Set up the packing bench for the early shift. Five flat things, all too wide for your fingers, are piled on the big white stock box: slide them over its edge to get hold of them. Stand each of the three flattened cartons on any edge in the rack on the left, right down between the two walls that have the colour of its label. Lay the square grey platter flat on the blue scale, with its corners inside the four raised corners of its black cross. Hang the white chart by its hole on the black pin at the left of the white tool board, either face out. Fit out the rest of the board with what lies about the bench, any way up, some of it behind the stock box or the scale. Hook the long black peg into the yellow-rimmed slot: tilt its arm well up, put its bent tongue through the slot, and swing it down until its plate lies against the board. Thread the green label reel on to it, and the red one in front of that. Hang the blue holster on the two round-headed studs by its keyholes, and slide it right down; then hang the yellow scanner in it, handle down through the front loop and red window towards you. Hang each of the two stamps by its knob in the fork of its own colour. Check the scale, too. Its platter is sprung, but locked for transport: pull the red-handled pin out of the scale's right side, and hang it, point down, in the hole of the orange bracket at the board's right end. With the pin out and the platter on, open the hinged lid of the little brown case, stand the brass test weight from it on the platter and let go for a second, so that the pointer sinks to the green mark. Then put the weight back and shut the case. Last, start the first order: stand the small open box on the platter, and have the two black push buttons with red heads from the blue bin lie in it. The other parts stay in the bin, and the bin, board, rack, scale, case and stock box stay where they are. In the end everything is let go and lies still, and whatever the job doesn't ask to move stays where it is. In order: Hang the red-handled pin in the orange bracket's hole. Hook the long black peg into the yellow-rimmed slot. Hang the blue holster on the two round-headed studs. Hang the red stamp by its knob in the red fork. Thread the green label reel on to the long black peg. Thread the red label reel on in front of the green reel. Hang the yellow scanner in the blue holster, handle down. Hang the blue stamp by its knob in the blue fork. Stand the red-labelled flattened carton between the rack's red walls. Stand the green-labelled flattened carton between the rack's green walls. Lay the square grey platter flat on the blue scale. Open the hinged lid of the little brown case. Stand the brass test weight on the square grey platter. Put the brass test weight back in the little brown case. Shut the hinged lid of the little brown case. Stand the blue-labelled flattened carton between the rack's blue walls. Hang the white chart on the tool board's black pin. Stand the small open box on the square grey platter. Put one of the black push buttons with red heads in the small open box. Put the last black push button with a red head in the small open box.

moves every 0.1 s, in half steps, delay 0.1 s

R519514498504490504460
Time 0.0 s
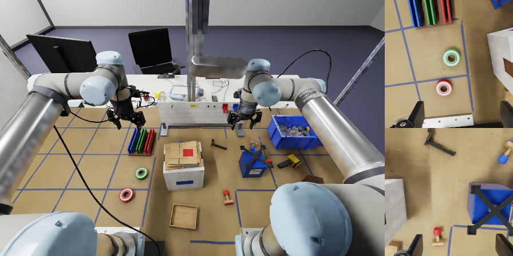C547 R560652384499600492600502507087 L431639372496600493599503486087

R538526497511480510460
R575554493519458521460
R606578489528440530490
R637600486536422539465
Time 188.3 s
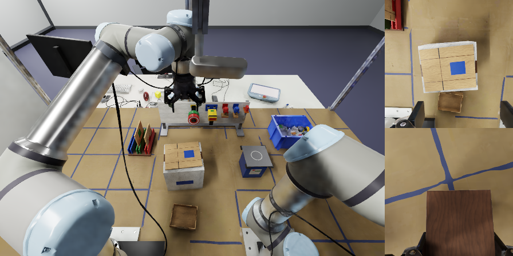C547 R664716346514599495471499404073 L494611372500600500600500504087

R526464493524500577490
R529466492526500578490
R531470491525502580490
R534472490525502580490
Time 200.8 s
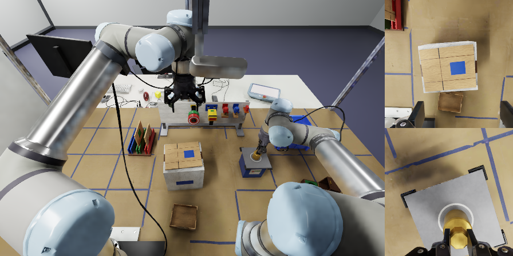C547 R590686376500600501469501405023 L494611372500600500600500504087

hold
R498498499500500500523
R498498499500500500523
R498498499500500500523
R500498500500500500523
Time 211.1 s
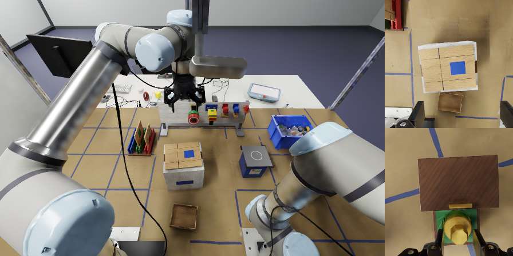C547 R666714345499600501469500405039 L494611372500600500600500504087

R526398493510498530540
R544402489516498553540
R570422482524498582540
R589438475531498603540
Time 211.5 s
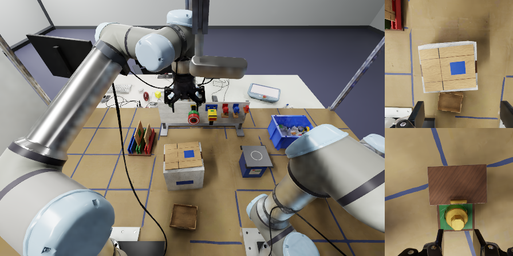C547 R669703344488599504470500405045 L494611372500600500600500504087

R605466470536498619536
R616488467539498627522
R618516466541500628509
R618536466541500628509
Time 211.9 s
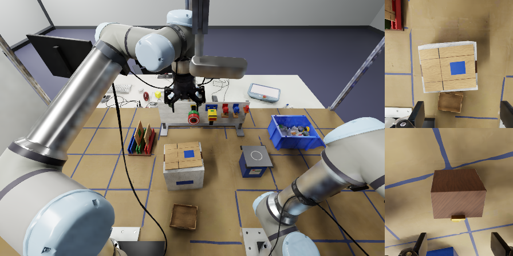C547 R680698341444582514472498404082 L494611372500600500600500504087

R606546468536502615500
R593550471532502601500
R571542475524502577500
R552534481519502556500
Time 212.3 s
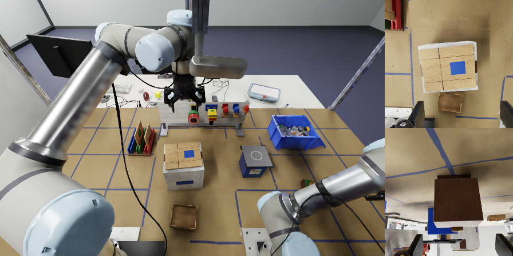C547 R692703338413543524473499404087 L494611372500600500600500504087

R533522488513500536500
R520514492507500521500
R512506495504500511500
R506504496
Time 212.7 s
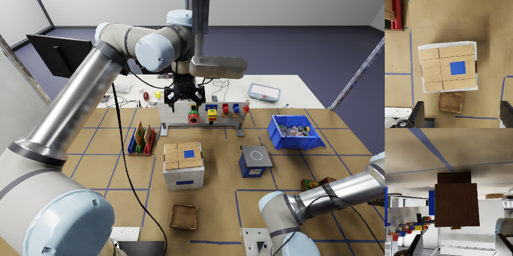C547 R697706336407524526473499404087 L494611372500600500600500504087

R504502497
hold
hold
hold
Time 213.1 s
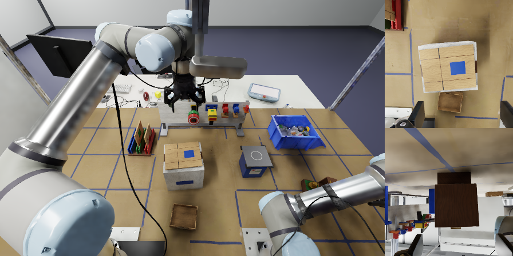C547 R698706336406523526473499404087 L494611372500600500600500504087

R485504504
R471506508
R448512514
R434514520
R426514523
R423516524
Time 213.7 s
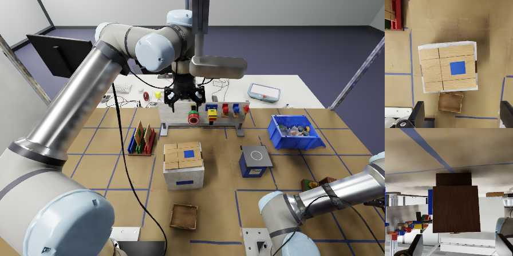C547 R693708337406522526473500404087 L494611372500600500600500504087

R431514521
R439512519
R449510517
R457508514
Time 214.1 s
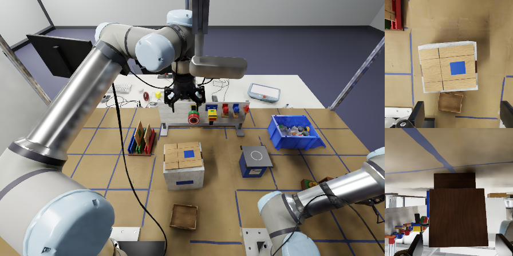C547 R685710339406522526473500404087 L494611372500600500600500504087

R470504511
R480502508
R488500505500500500460
R494498504500500500460
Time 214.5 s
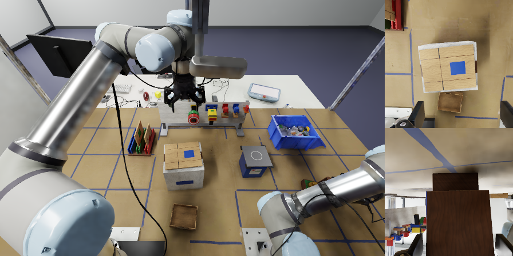C547 R681711340406522526473500404087 L494611372500600500600500504087

R494498504500500500460
R496498503
R497498501500500500460
R499498502500500500460
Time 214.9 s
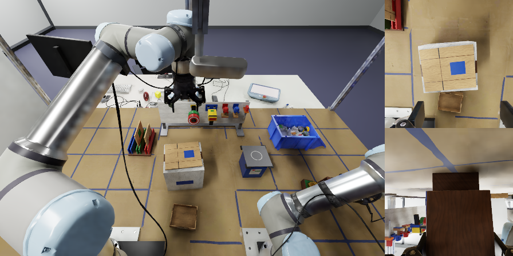C547 R680711341406522526473500404073 L494611372500600500600500504087

R500500500500500500460
R500500500500500500460
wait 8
R492494503496500482490
R482488504489500463490
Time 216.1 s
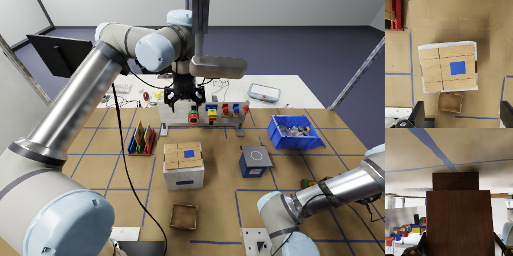C547 R680711341406523526473500404073 L494611372500600500600500504087

R474486507483500444490
R467486508481500432490
R464490509479500427490
R461492510479500422490
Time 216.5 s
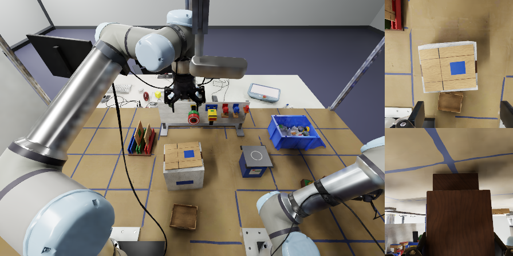C547 R677709341413542524473499404073 L494611372500600500600500504087

R461498511477500421490
R461500511478500419490
R461504511478500419490
R461506511478502419490
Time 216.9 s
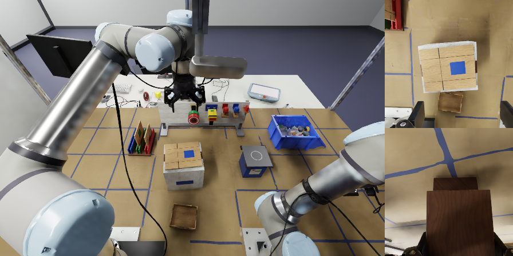C547 R673709343431570519473499404073 L494611372500600500600500504087

R461510510478502419490
R463514511478502419490
R466516510478500419490
R466520510478500419490
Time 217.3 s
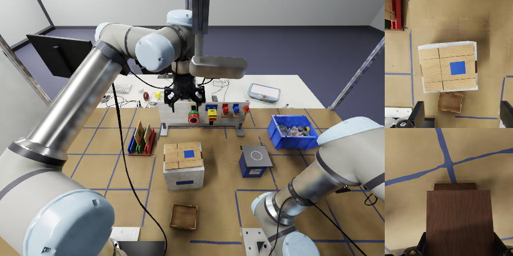C547 R668710344458590511473499404073 L494611372500600500600500504087

R469522509480500420490
R471524508480500420490
R474526507479502422490
R476528508481502423490
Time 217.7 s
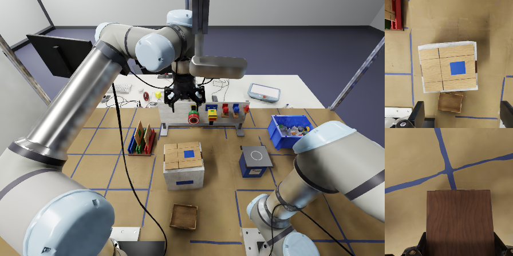C547 R665713345490600502473499404073 L494611372500600500600500504087

R479526505482502430490
R482524504484500438490
R487518504489500452490
R492514503491500464490
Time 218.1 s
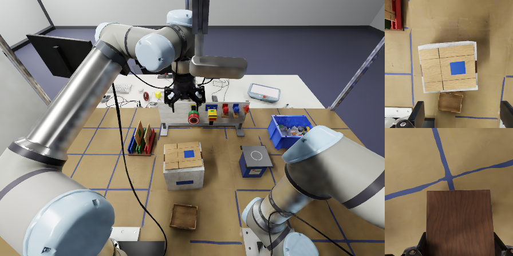C547 R662717346520598494472500404073 L494611372500600500600500504087

R495510502496500478490
R497506501497500487490
R499504502499500493490
hold
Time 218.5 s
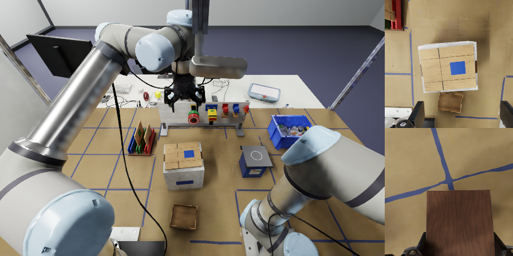C547 R661718346531595491472500404073 L494611372500600500600500504087

hold
hold
hold
hold
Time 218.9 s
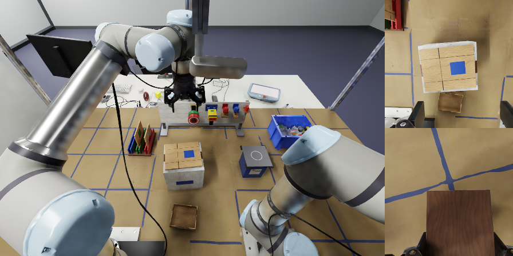C547 R661718346532594491472500404073 L494611372500600500600500504087

hold
hold
R500498500500500500514
R500498500500500500514
R500498500500500500514
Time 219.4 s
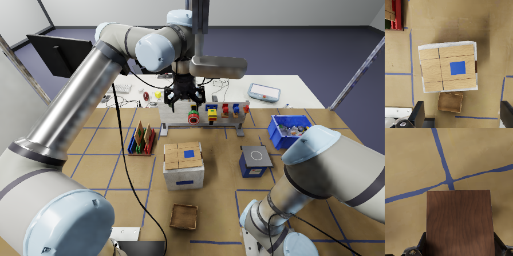C547 R661718346532594491472501404073 L494611372500600500600500504087

R500498500500500500514
R500498500500500500513
hold
hold
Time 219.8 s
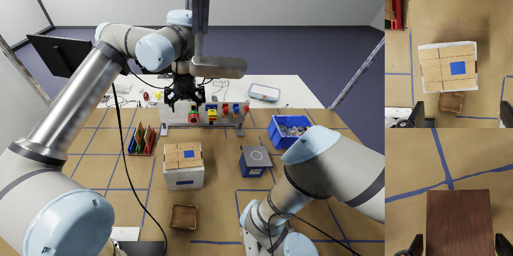C547 R661718346532594491472500404087 L494611372500600500600500504087

hold
R493478501 L490520497502500487460
R485458504 L478540495502498474460
R472430506 L458580490505498446460
R461410510 L438614485508496423490
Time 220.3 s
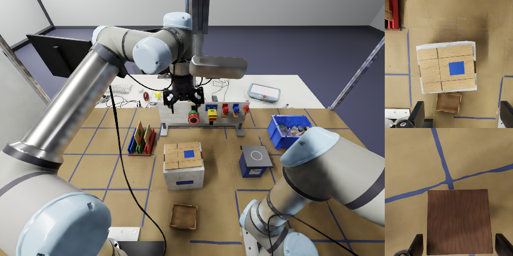C547 R661716346532594491472500404087 L493613371505600500600495504084

R446408513499494502500 L421646478509496402460
R432412515500488504500 L410666475512496387460
R393418522501476507500 L404680472512494378471
R357420526501466512500 L400684472515492373474
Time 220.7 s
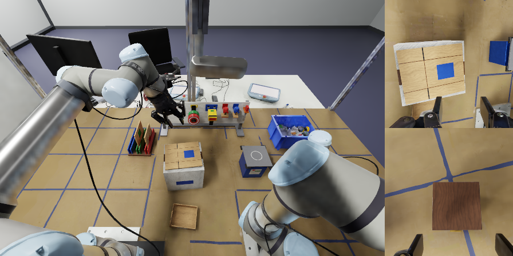C547 R655705348532595492474500403087 L484630369541591501591459506046

R325424532502454514500 L397684473514492370476
R304426533501448516500 L398676475515490373487
R344444524500458513500 L419634484513488399500
R337448525498454513500 L422626485512488405500
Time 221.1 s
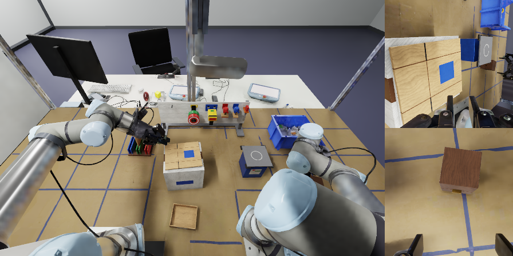C547 R636696352527596497491500400087 L472653365581559504559419504021

R385464516497466510500 L437598491509488424500
R365462519497458510500 L434604489508490423500
R399472514498468508500 L446584491507492437500
R372466518496458512500 L449576490506492440500
